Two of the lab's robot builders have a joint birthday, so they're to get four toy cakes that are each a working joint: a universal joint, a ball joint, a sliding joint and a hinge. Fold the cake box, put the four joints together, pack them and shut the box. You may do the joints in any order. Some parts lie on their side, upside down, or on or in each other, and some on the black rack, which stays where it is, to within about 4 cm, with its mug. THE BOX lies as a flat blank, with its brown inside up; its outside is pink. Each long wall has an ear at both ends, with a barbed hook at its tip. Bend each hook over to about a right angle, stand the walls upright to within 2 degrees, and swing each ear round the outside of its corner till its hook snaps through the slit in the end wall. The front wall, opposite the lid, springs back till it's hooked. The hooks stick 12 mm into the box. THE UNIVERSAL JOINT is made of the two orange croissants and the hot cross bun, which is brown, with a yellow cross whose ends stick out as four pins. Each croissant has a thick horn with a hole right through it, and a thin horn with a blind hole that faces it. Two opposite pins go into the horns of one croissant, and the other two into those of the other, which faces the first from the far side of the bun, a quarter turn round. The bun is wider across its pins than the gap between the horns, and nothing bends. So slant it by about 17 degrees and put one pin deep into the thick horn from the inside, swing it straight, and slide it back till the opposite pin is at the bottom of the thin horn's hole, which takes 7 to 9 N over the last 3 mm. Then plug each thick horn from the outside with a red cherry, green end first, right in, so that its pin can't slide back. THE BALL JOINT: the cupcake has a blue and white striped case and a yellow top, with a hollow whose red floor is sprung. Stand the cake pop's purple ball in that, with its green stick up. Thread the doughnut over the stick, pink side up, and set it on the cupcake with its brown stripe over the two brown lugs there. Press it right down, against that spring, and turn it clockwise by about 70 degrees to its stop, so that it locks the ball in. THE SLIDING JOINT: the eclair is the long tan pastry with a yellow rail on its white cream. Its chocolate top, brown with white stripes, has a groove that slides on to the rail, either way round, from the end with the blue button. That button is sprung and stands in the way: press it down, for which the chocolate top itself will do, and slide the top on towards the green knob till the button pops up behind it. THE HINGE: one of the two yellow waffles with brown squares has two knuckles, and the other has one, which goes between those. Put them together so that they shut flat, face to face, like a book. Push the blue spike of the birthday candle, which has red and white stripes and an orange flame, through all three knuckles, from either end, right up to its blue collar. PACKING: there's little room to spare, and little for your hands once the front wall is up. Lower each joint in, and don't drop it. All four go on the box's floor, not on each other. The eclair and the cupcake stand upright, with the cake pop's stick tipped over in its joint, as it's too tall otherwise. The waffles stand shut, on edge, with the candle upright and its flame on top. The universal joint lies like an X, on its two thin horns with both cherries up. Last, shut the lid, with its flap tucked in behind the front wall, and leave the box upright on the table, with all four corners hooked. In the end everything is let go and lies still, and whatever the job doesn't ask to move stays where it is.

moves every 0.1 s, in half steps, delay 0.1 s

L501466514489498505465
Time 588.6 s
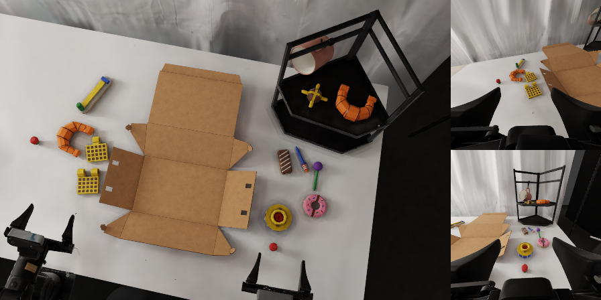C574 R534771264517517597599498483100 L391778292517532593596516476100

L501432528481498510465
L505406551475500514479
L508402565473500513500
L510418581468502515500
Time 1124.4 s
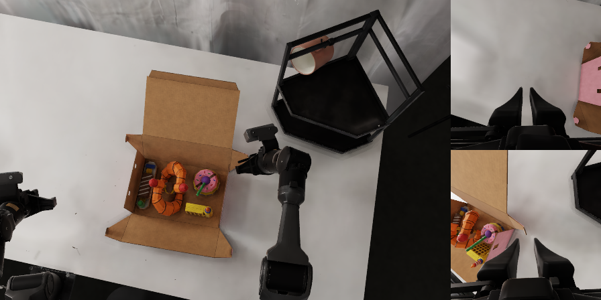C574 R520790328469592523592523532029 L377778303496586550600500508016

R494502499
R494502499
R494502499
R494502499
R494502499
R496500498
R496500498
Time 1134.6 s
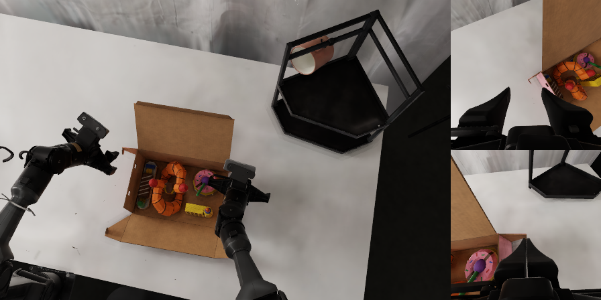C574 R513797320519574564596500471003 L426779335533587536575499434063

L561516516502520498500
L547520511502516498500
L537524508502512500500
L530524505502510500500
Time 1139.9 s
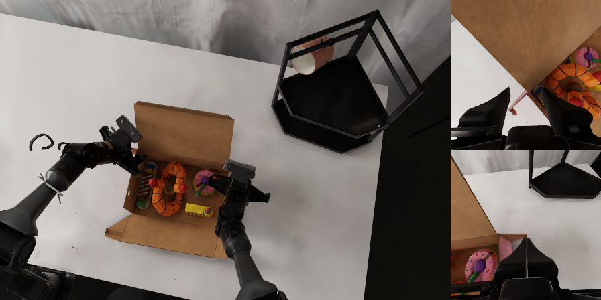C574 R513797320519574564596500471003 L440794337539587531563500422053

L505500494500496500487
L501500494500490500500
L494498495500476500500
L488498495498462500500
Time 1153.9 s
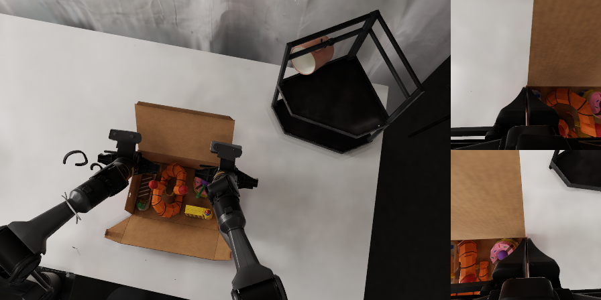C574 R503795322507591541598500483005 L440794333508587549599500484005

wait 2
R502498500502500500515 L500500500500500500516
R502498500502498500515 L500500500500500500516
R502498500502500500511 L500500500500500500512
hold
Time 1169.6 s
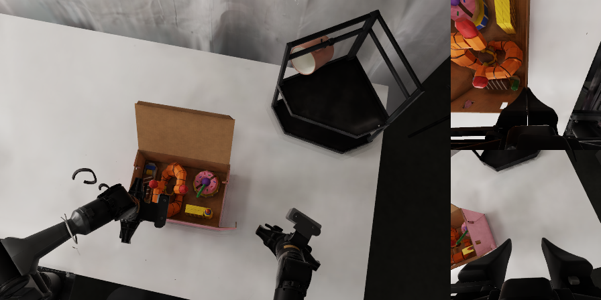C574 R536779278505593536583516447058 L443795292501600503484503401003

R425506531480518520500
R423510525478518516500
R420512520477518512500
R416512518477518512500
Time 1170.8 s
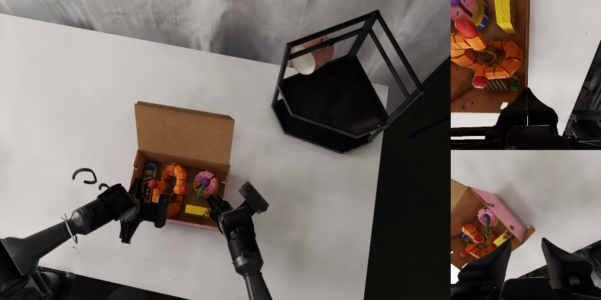C574 R502784285495599510566510425058 L443795292501600502484503401003

R480516494490506495500
R484512496492504495500
R486512497492504495500
R486510497492502495500
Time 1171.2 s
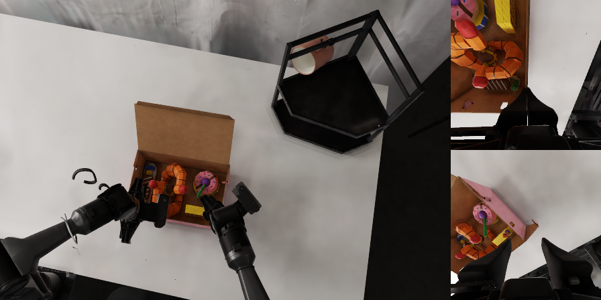C574 R499786284496600506564507423058 L443795292501600502484503401003

R486510495492502495500
R488510495492502495500
R494506495494502495500
R498504498496502496500
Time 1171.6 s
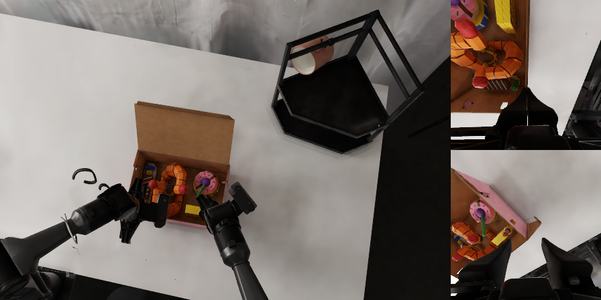C574 R497788284497600503563504422058 L443795292501600502484503401003

hold
hold
hold
R502512498496498496500
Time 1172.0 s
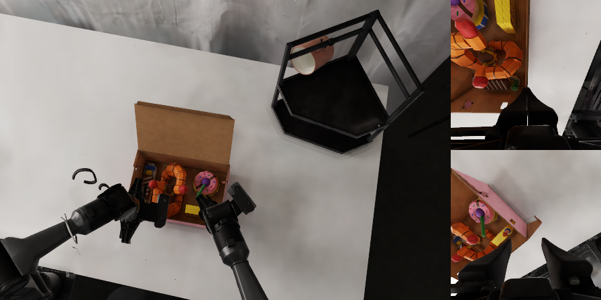C574 R496788284498600503562504422058 L443795292501600502484503401003

R502522498496498496500
R502526498
R502522498
R502520498498498498500
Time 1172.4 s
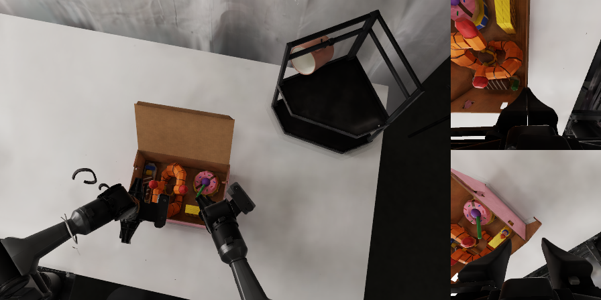C574 R497791284499600501563501422058 L443795292501600502484503401003

R502520500
R502522500496498498500
R502524500
R502524498
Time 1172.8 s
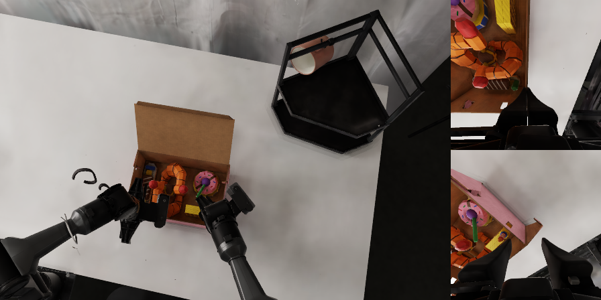C574 R497793284500600499563499422058 L443795292501600502484503401003

R502518500
R502512500
R502508500
R502506498
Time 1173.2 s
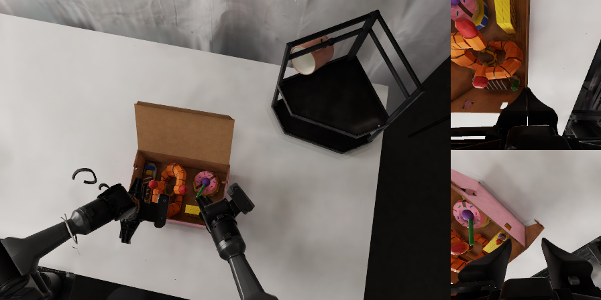C574 R497794284500600499563499422058 L443795292501600502484503401003

R502506498
R502506498
R502504500
R500504500
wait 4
R500502502500498500481
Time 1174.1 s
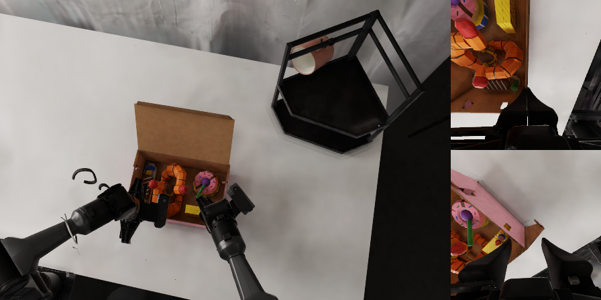C574 R497795284500600499563499422058 L443795292501600502484502401003

R495502506500498500481
R501502506500482500491
R505498507500468500500
R507496509502456500500
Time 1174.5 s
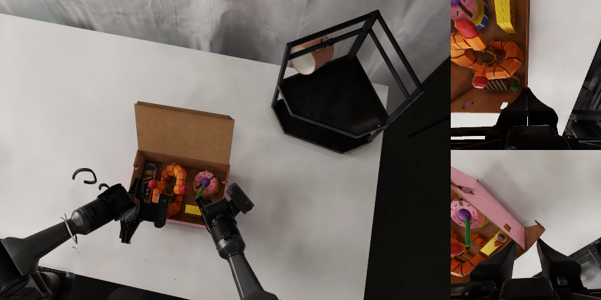C574 R497796284501600498569498427040 L443795292501600502484502401003

R511496511502452500500
R511496511502452500500
R513496513502452500500
R511496513502452500495
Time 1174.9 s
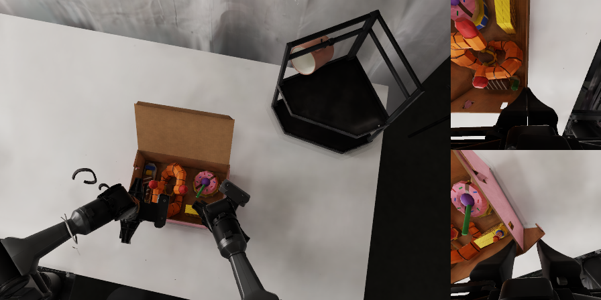C574 R498796284501600498586498449040 L443795292501600502484502401003

R509496515502452500495
R506494517502452500494
R504494517502450500500
R501494514502464502491
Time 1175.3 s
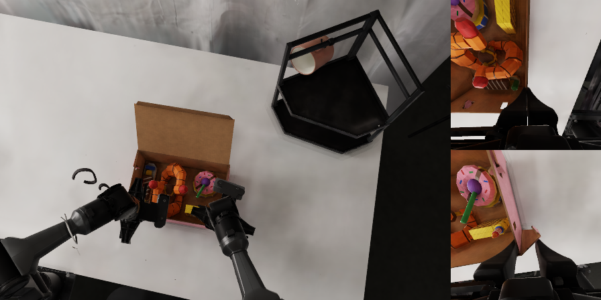C574 R500796286501600498597498474033 L443795292501600502484502401003

R497494512502478502493
R493494509502492502491
R493494509502498500493
R493494509502500500492
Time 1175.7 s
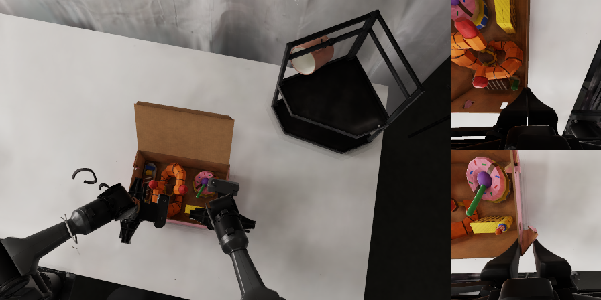C574 R499796286500600498599499484021 L443795292501600502484502401003

R495494508502502500495
R495494508502502500493
R495494508502502500495
R493494507502502500492
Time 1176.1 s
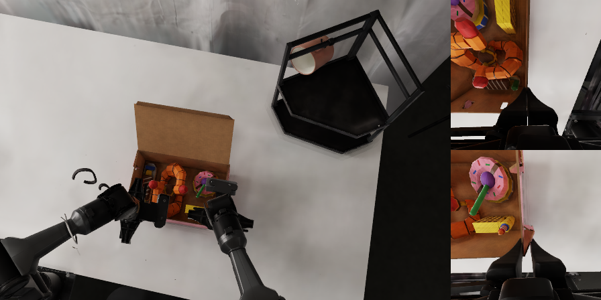C574 R498796287500600498599499484014 L443795292501600502484502401003

R491494507502502500494
R495494508
R499494506
R499494508
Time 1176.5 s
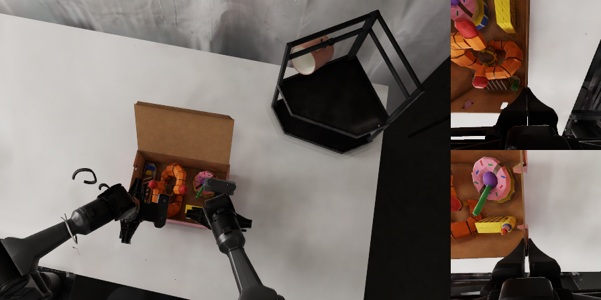C574 R497796287500600499599499484007 L443795292501600502484502401003

R499494508
R499494506
R499494506
R499494506
R499494506
R499494508
R499494506
R499494506
R499494506
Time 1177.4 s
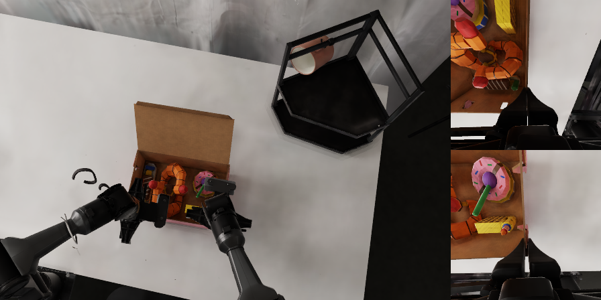C574 R497796287501600498599499484006 L443795292501600502484502401003

R499494506
R499494506502500500493
R499494506502500500493
R500494504502500500495
R502494504502500500495
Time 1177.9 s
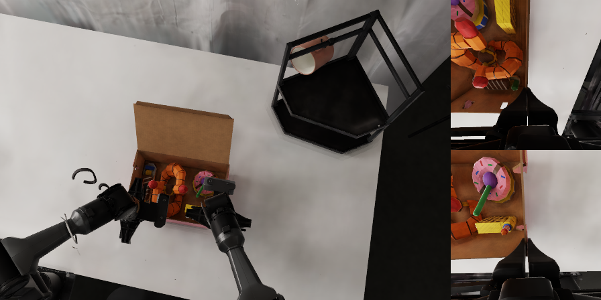C574 R497796287501600498599499484005 L443795292501600502485502401003

R502494504502500500495
R502496504
R500494504
R502494504
R502494504
R502494504
R502494504
R502494502
R502496502
R500496502
R500496502
R502496502
R502496504
R500496502
R500496502 L500500500500500500515
R500496502 L500500500500500500515
R500496502 L500500502500500500510
R502496502 L504500504
R502496502 L506500505
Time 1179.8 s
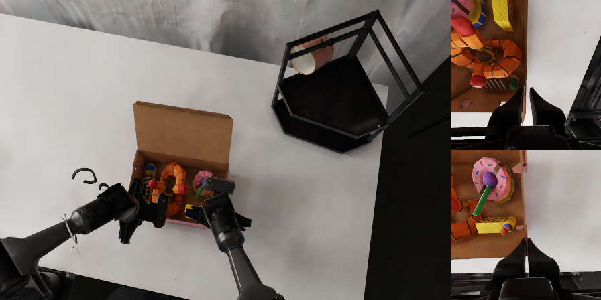C574 R497796287501600498599499484005 L442795292500600501485501401016

L506500503
L504472502
L504442502
L507440509503486494500
L511450513505470490500
L512466517505458490500
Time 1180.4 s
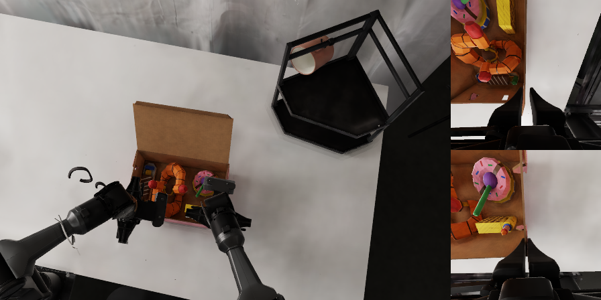C574 R497796287501600498599499484005 L442788292500600501489501401016

L512472519505450488500
L512474519505450488500
L510476519505448488500
L510476517505448488540
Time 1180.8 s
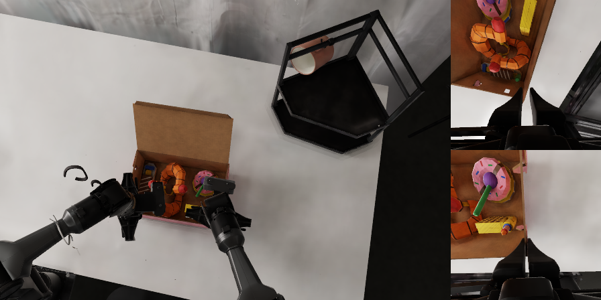C574 R497796287501600498599499484005 L443785294503600503516503401016

L508476517505448488540
L508476517505450488530
L506478517503450488510
L506478517503448488500
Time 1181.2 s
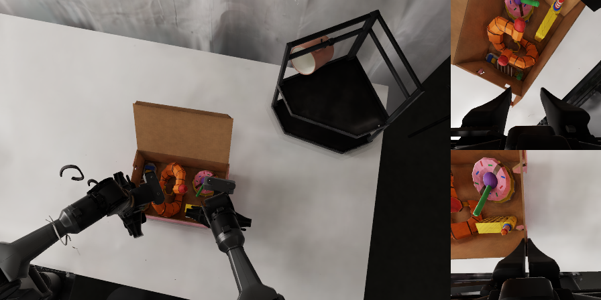C574 R497796287500600499599499484005 L443783295505600505542503409060

L505480515503448488500
L505480515501448488500
L505482515501448488500
L503484514501450490500
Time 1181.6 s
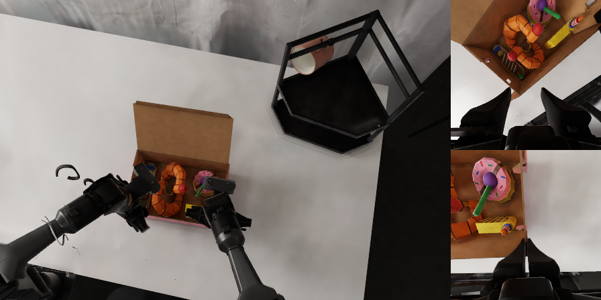C574 R497796287501600499599499484005 L442782296506600506566501425060

L503484512501450490500
L501486510501448490500
L501486510499448490500
L499488510499448490500
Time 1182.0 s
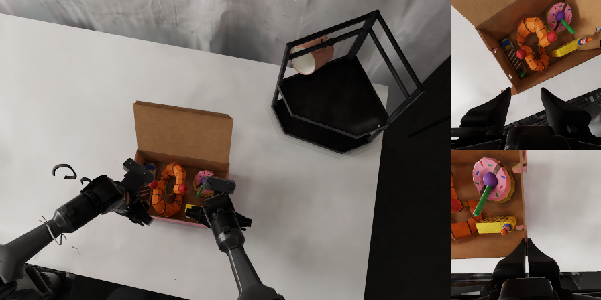C574 R497796287501600499599499484005 L442781297507600507584498446060

L497490508499448492500
L495492506499448492500
L495496506497448494500
L494498503497450494500
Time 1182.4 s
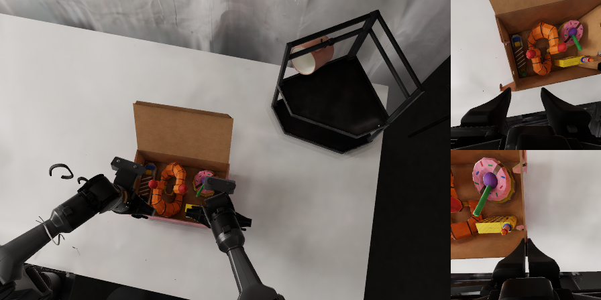C574 R497796287501600499599499484005 L440780297507599507596495471060

L492502501496450496500
L490504499496450496500
L488504499494448495500
L486506499494448495500
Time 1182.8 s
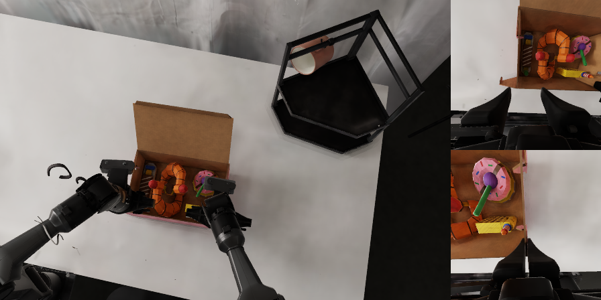C574 R497796287501600499599499484005 L438781297506600506600494498060

L486506497494448497500
L488508495494448497500
L488510495494448497500
L487510493494448499500
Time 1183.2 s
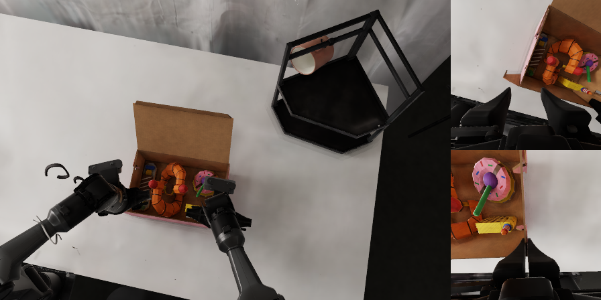C574 R497796287501600499599499484005 L436782296504600504597495525060

L485512492494448499500
L491514493496460500500
L494516495496474500500
L498516498498484500500
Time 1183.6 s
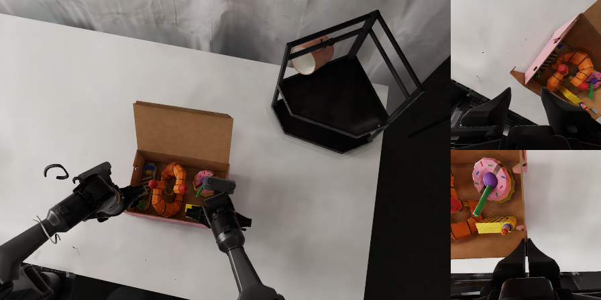C574 R497796287501600499599499484005 L433784295501600502589498546060

L502518500498486498500
L502520500498486498500
L504522502498486500500
L506518505498490498500
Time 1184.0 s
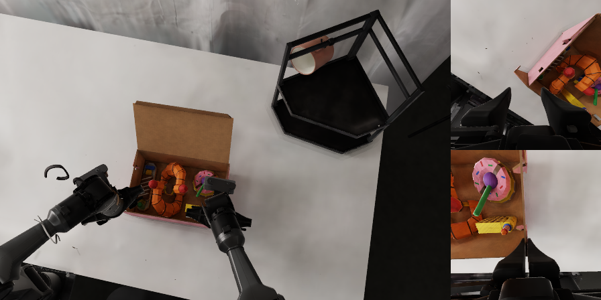C574 R497796287501600499599499484005 L431786294499600500586501552060

L508512505500494498500
L508508505
L508508505
L508508505
L508508505
L510508505
L510508505
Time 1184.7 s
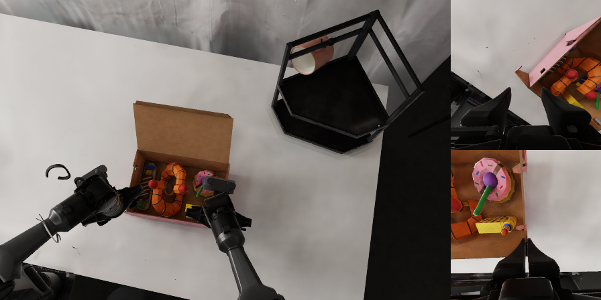C574 R497796287501600499599499484005 L431787294499600500585501553060

L508506505
L506504503
L504504502
L506504503
L506504503
L506504503
L506504503
L506504503
L504504502
